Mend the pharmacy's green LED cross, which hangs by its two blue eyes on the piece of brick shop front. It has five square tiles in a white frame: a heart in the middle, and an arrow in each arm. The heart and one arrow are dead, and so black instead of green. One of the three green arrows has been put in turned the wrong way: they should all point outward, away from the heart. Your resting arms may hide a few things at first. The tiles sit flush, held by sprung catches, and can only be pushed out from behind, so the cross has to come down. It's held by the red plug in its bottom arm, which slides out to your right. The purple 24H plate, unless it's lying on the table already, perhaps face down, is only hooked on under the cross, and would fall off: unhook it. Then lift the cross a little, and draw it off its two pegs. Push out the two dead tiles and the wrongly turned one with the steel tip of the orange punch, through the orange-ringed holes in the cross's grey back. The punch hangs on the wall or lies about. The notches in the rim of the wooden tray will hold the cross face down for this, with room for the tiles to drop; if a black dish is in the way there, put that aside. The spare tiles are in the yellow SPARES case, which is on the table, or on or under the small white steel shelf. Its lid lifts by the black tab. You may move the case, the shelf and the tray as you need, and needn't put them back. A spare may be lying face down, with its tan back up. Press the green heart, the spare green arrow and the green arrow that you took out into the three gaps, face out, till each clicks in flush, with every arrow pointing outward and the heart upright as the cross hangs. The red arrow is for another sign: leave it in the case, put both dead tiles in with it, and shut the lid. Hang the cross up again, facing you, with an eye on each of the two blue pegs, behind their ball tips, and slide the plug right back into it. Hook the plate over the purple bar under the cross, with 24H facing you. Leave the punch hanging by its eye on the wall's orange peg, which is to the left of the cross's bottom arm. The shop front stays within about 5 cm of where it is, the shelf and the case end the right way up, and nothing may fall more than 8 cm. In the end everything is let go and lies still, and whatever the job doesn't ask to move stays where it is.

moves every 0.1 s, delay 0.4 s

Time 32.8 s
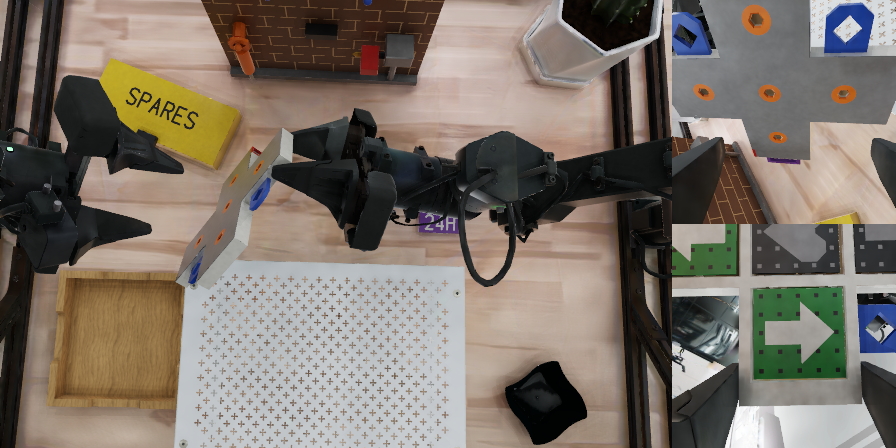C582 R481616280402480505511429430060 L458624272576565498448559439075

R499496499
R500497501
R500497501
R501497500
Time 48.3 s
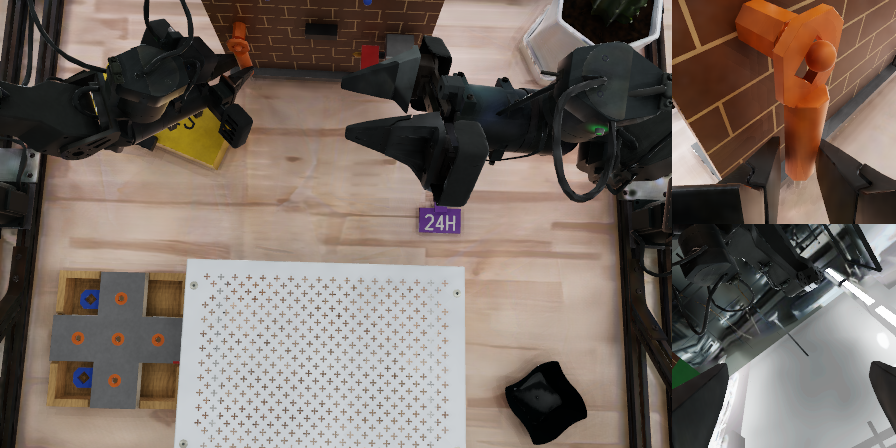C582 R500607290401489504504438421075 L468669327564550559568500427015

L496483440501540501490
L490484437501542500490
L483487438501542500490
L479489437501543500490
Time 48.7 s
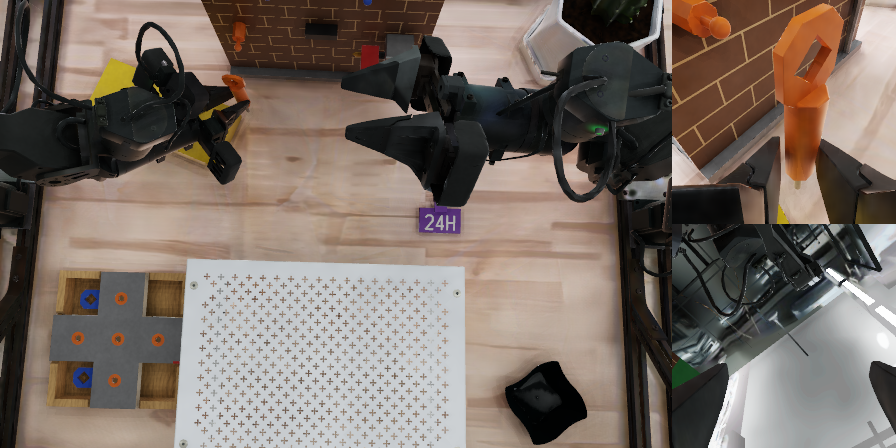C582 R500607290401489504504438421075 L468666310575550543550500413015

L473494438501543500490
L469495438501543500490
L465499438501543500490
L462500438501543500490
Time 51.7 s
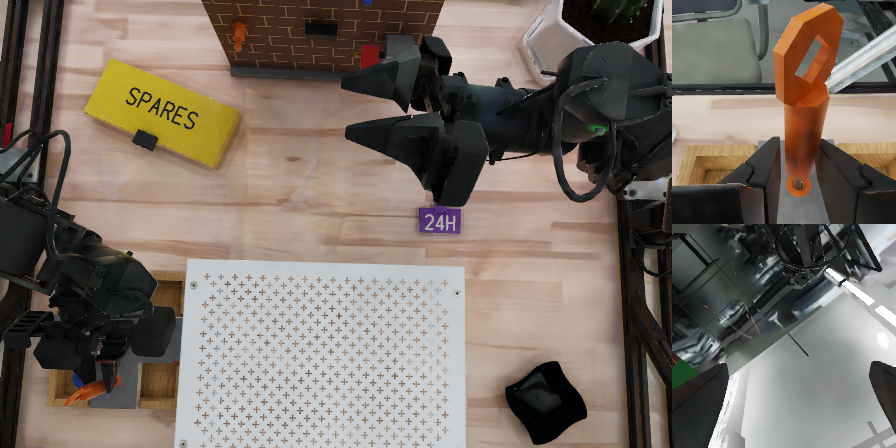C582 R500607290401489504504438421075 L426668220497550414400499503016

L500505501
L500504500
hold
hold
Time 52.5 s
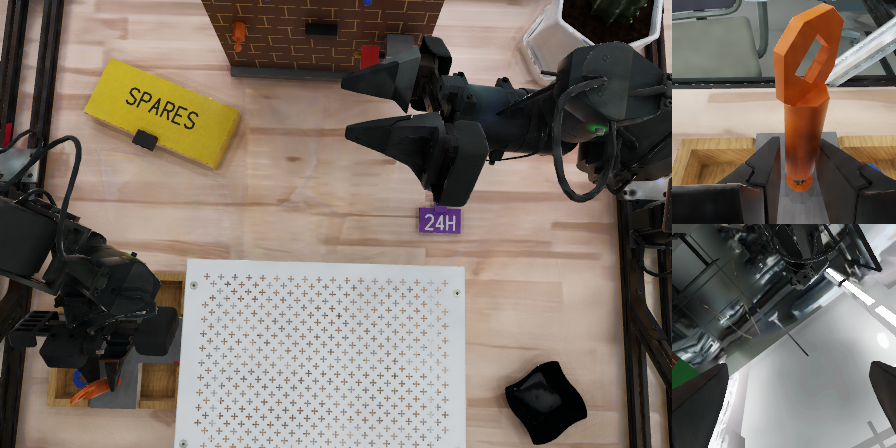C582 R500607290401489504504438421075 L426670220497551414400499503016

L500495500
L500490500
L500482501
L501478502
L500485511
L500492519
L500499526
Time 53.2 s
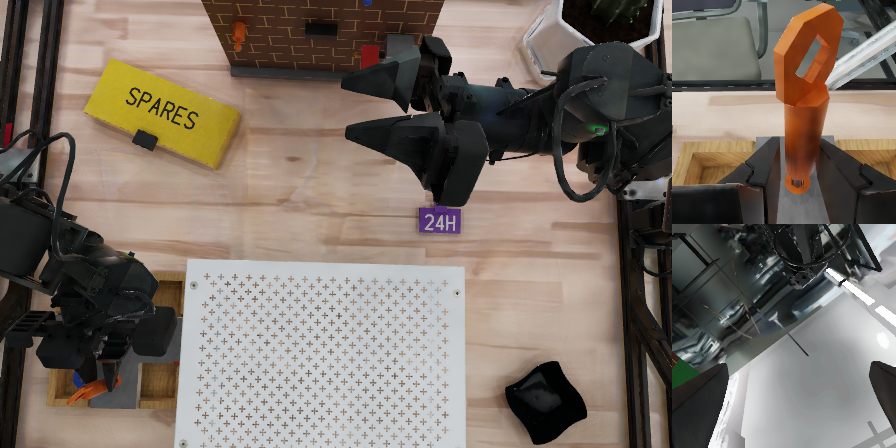C582 R500607290401489504504438421075 L426667220497551414400498503016

L500499528
L500500523
L500500516
L500500508
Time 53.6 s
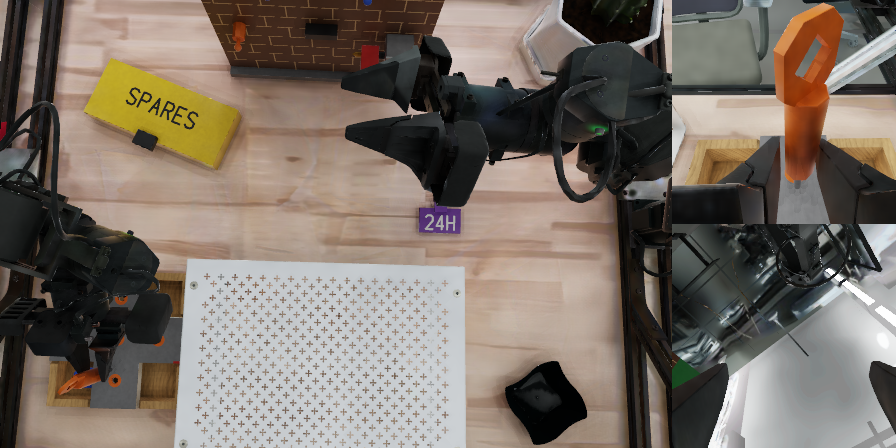C582 R500607290401489504504438421075 L426663227497551414400498502016

L500500503
hold
hold
hold
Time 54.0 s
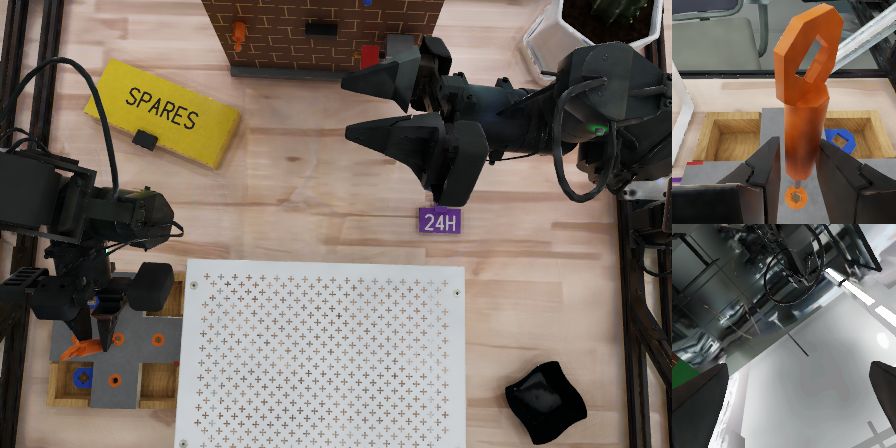C582 R500607290401489504504438421075 L426663234497550414400499503016

L501502499
L500505499
L500507500
L500509500
L500510500
L501509500
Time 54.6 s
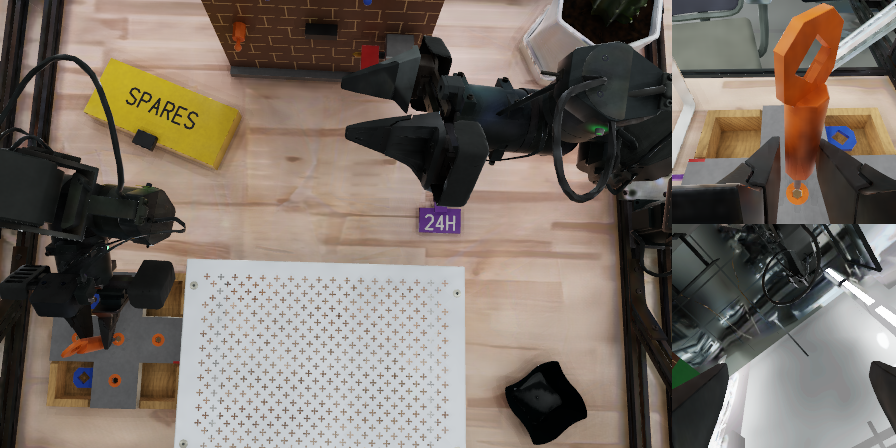C582 R500607290401489504504438421075 L426664233497550414400499503016

L500506500
L499505500
L499505500
L500506500
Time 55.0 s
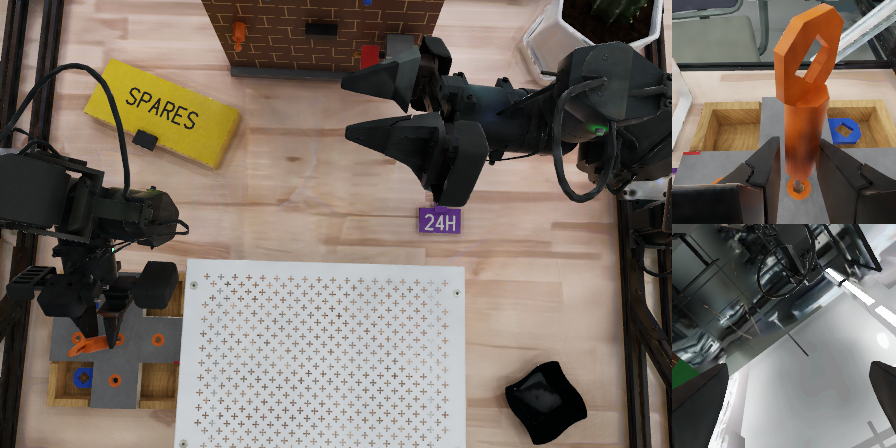C582 R500607290401489504504438421075 L426667233497550414400499503016

L500505500
L500504500
L499505501
L499505500
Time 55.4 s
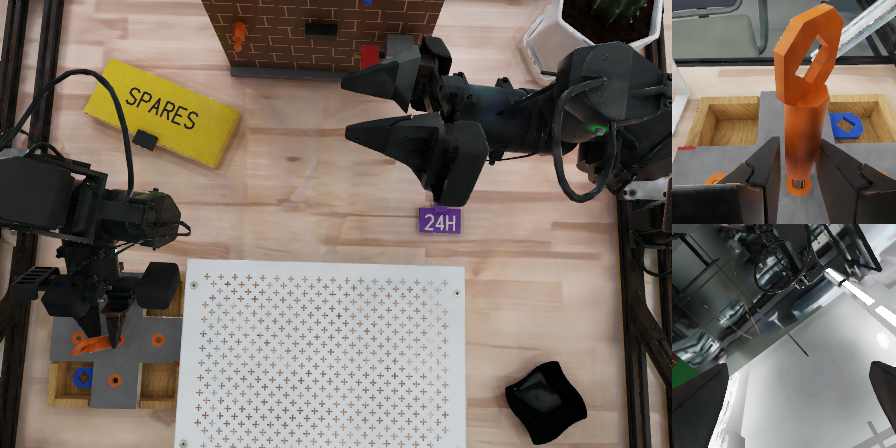C582 R500607290401489504504438421075 L426669233497550414400499503016

L500502500
hold
hold
hold
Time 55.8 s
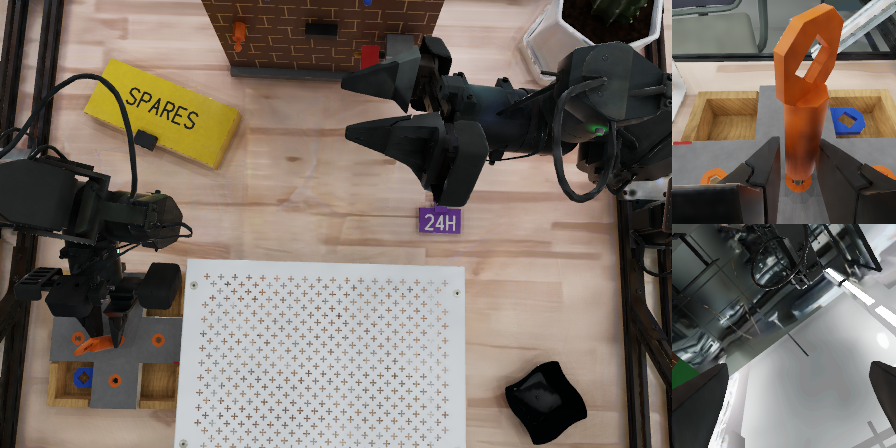C582 R500607290401489504504438421075 L426671233497550414400498503016

hold
hold
L500495500
L500489500
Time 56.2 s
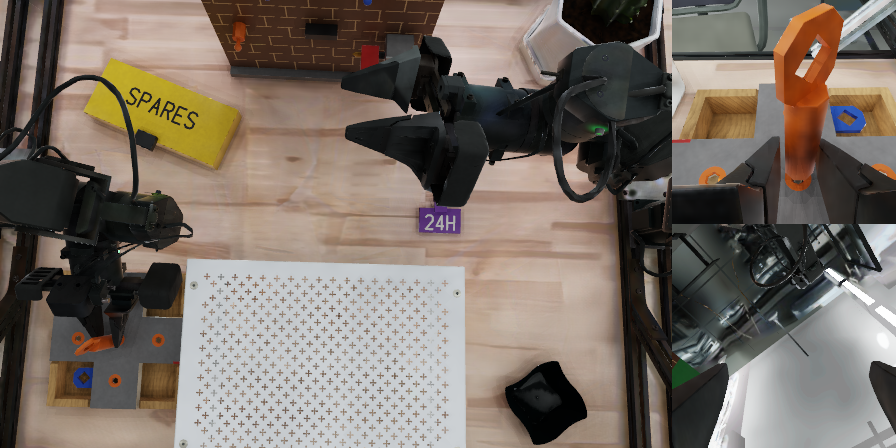C582 R500607290401489504504438421075 L426671233497550414400498503016

L499483500
L498479500
L489485500
L481493501
L473499501
L471501500
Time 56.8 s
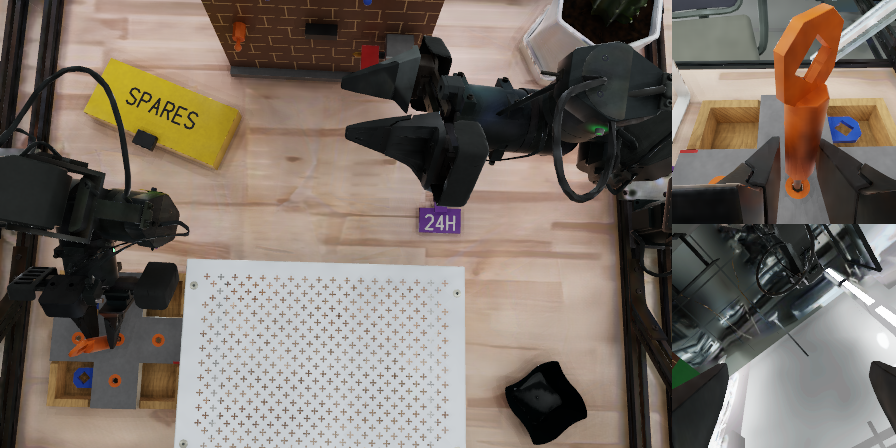C582 R500607290401489504504438421075 L426665233497550414400499503016

L476502500
L483501500
L492500501
L497500500
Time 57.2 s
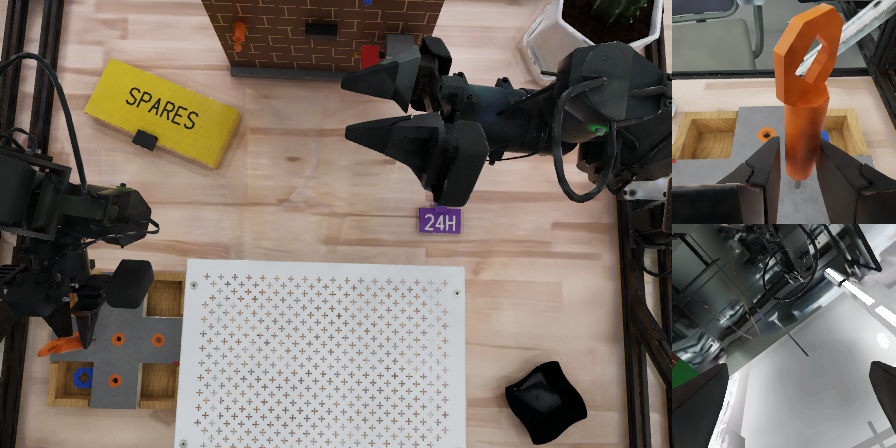C582 R500607290401489504504438421075 L417663234497550414400499503016

hold
hold
hold
hold
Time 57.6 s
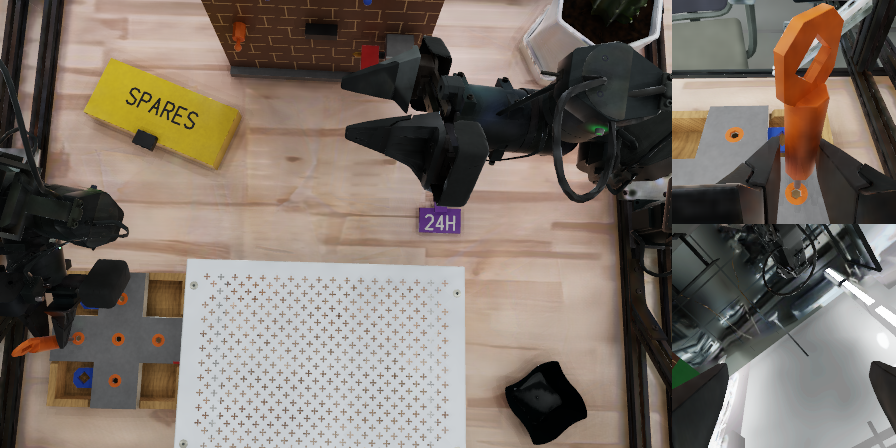C582 R500607290401489504504438421075 L413663234497550414400498503016

L499503500
L499505500
L500508500
L500508500
L500509500
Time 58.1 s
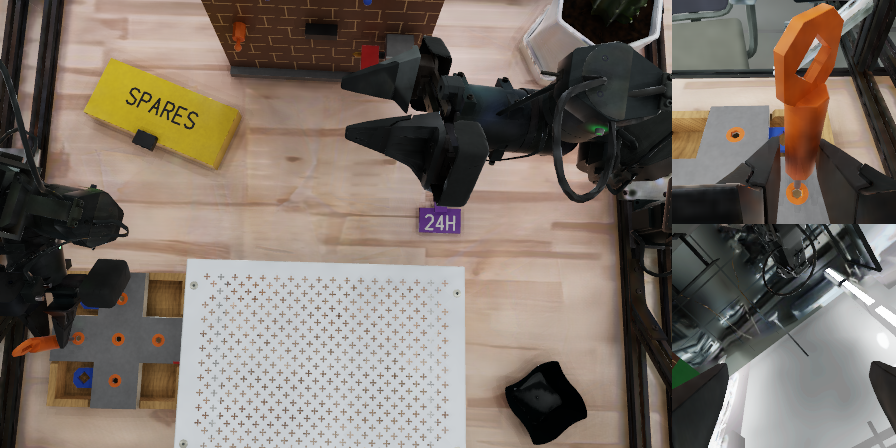C582 R500607290401489504504438421075 L412664234497550414400499503016

L500508500
L500506500
L499505500
L500505500
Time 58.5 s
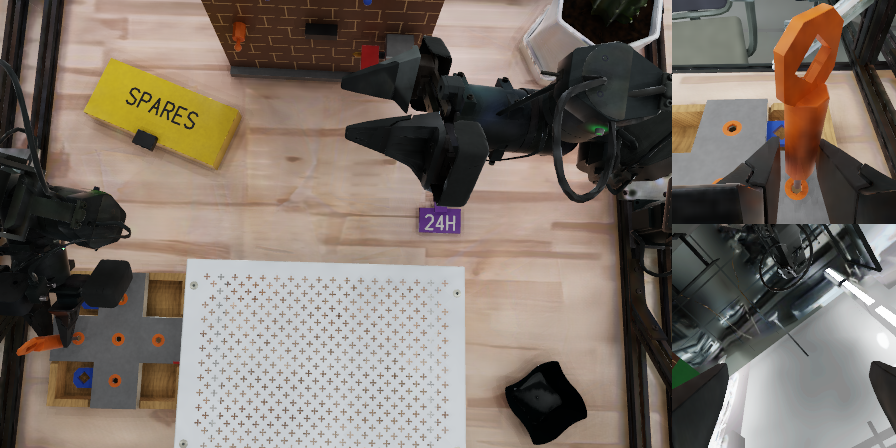C582 R500607290401489504504438421075 L412667234497550414400499503016

L500506500
L500504500
L500504500
L500504500
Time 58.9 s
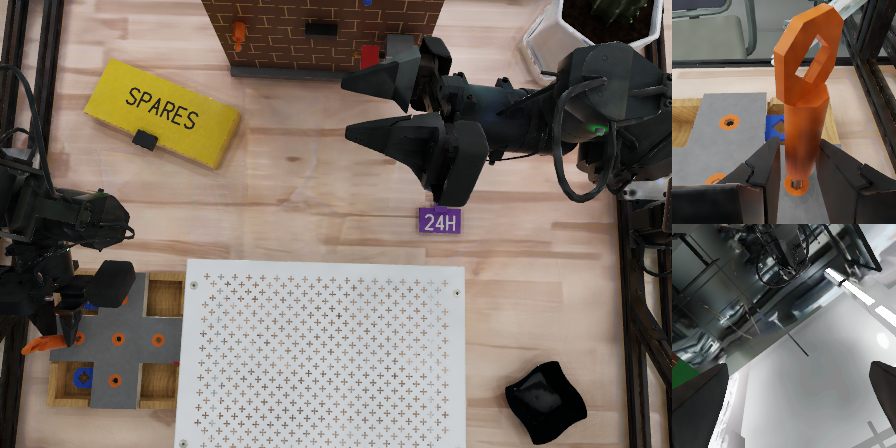C582 R500607290401489504504438421075 L412669234497550414400499503016

L500504500
L500502500
hold
hold
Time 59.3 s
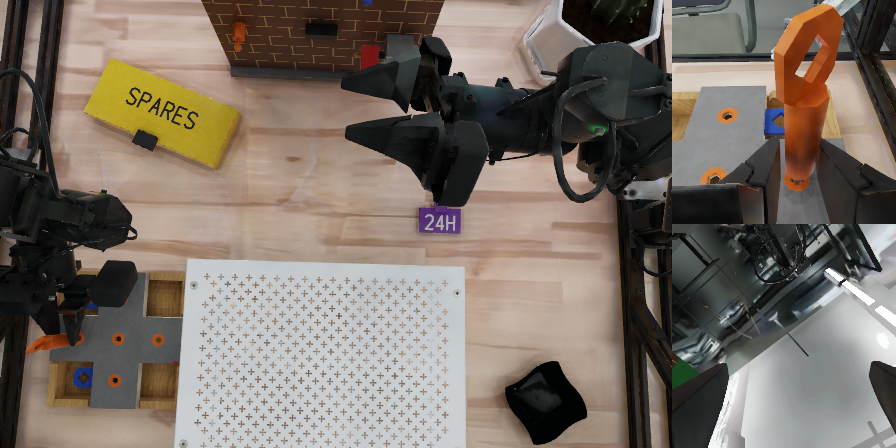C582 R500607290401489504504438421075 L412671234497550414400499503016

hold
L499494500
L500487500
L501477501501499500490
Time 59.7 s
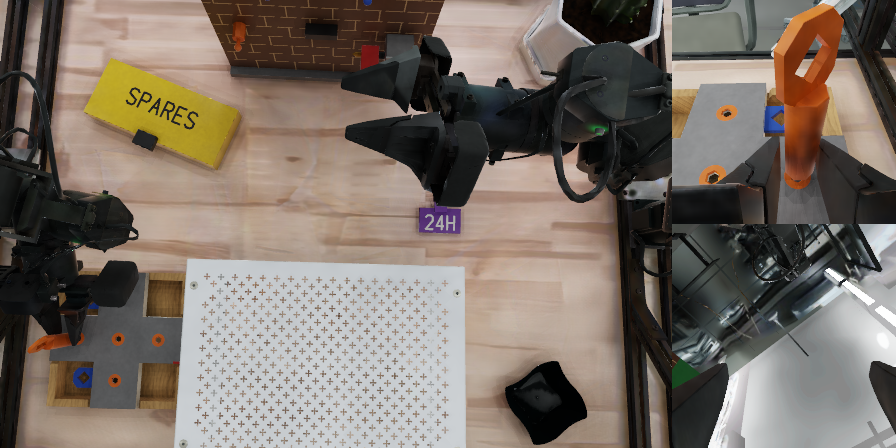C582 R500607290401489504504438421075 L412671234497550414400499503016

L501472501
L511474508506492502490
L521478516510484503490
L536483530514473504490
L545487539517467505490
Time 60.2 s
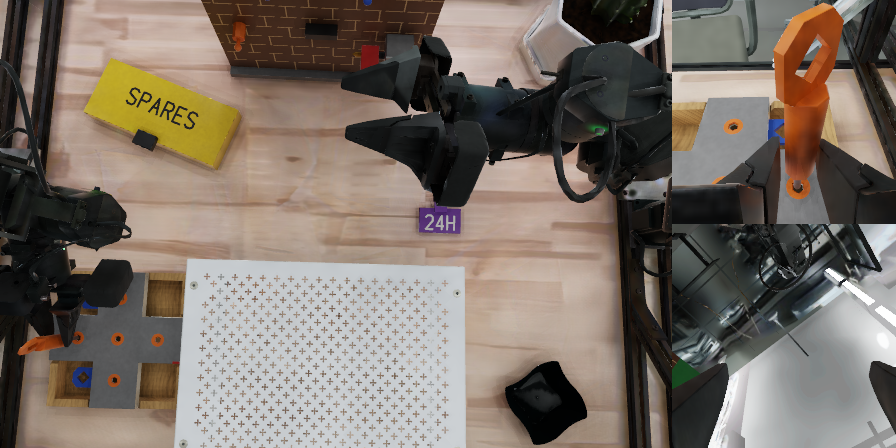C582 R500607290401489504504438421075 L412663234497551414400498502016

L550490547516464504490
L549492551513463503490
L547495554510463501490
L545497555509463500490
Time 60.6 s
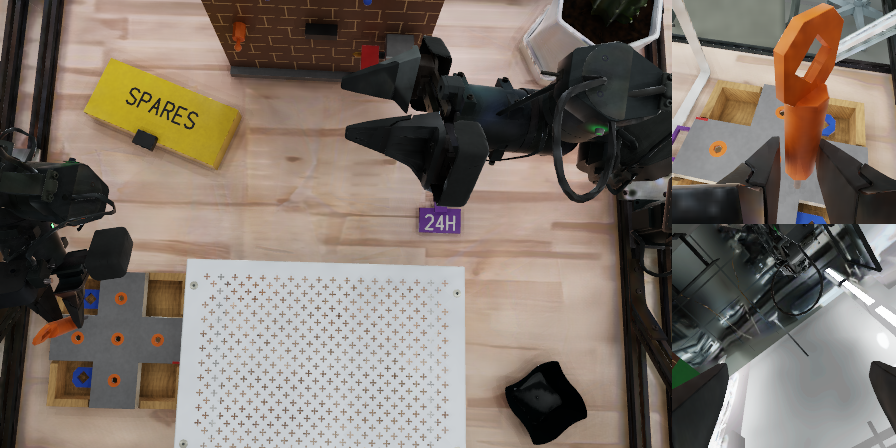C582 R500607290401489504504438421075 L425656244520566428405496470016

L543500558507462498490
L540500559505463496490
L537503561503462495490
L535504562502461493490
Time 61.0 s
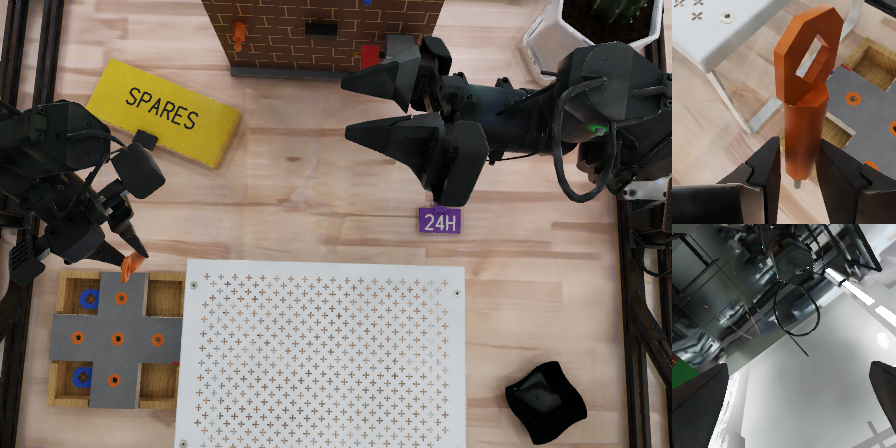C582 R500607290401489504504438421075 L444655265548577458432502427016

L529508563501459491490
L525510562500460489490
L517514558499460487490
L512517554499461486490
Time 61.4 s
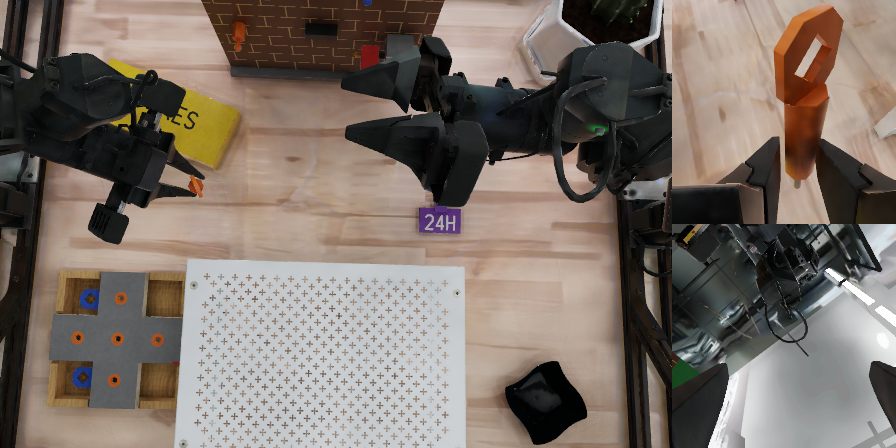C582 R500607290401489504504438421075 L460656288566574493479510403016

L504520545499463485490
L499521539499466484490
L496517525500476488490
L496512515500484492490
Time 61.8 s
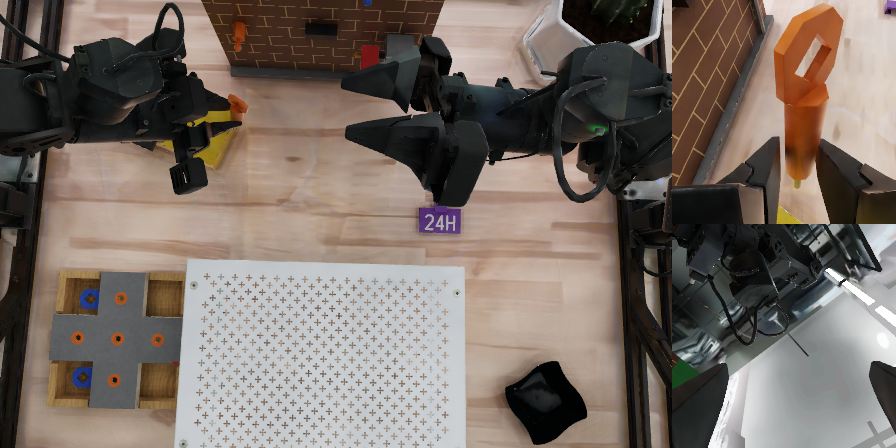C582 R500607290401489504504438421075 L468662311571563533535509407016

L499504506500493496490
L499502502
hold
hold
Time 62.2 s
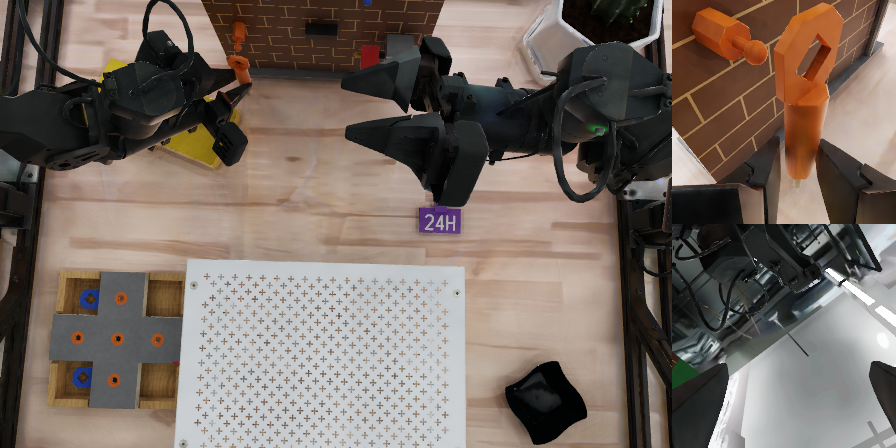C582 R500607290401489504504438421075 L467668322564551557566501425016

hold
hold
L501499504
L500500508
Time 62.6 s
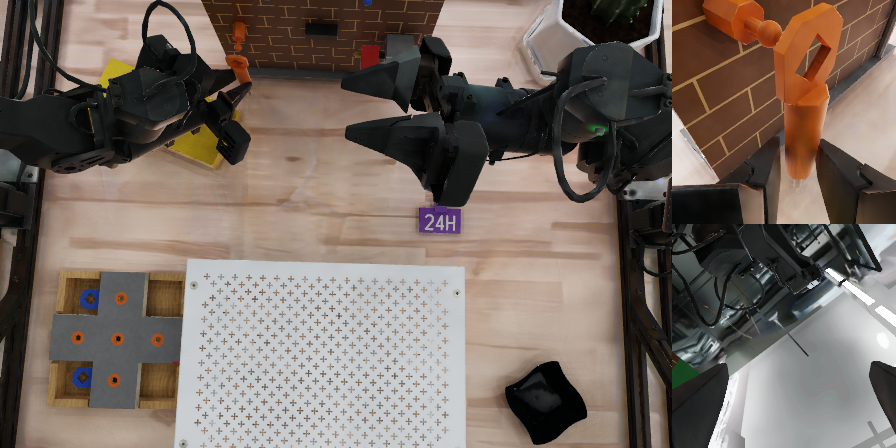C582 R500607290401489504504438421075 L467669323563551558568500427016

L501499510
L501499509
L500499509
L500499509
L501499509
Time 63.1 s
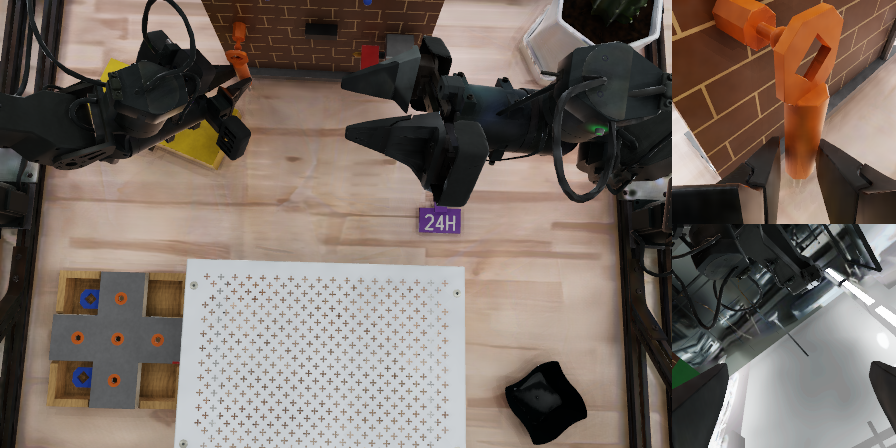C582 R500607290401489504504438421075 L467669325563551558568500427016

L501499507
L501499504
hold
L501501500
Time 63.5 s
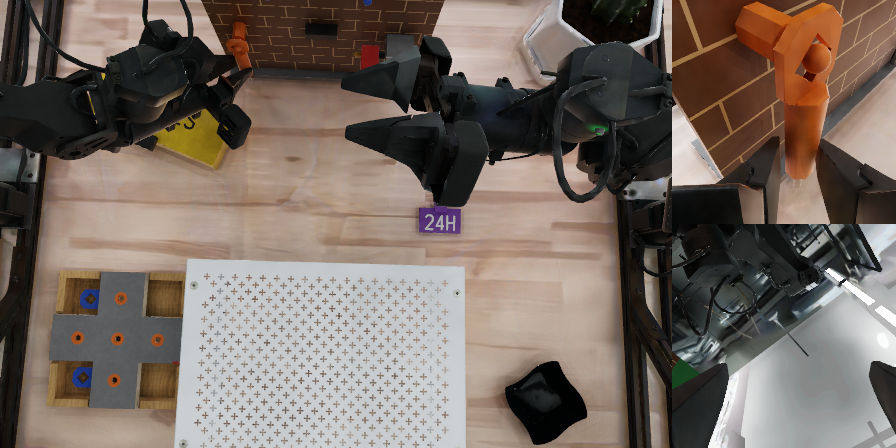C582 R500607290401489504504438421075 L467669328563551558568500427016

L500502501
L500503500
L500504500
L500503500
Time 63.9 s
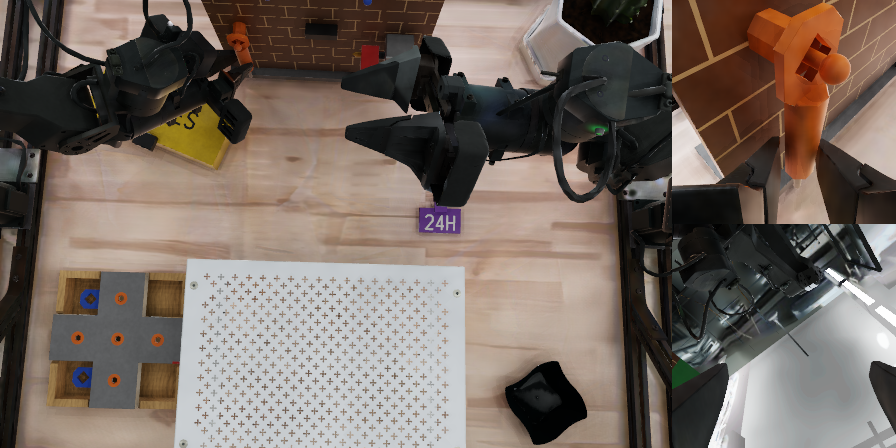C582 R500607290401489504504438421075 L467669329563551558568500427016

hold
hold
hold
L500500500500500500519
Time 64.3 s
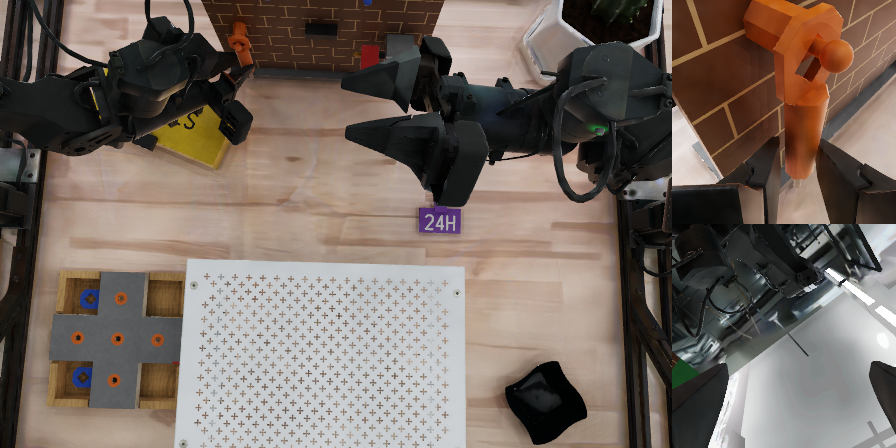C582 R500607290401489504504438421075 L468670329563551558568499427016

L500499500500500500519
L500500500500500500516
hold
hold
hold
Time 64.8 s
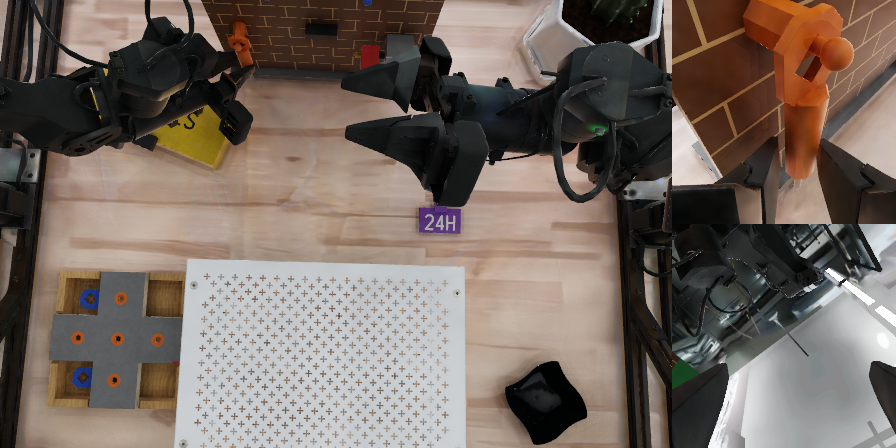C582 R500607290401489504504438421075 L467670329563551558568499427031

hold
L497497496
L493494493
L486490487
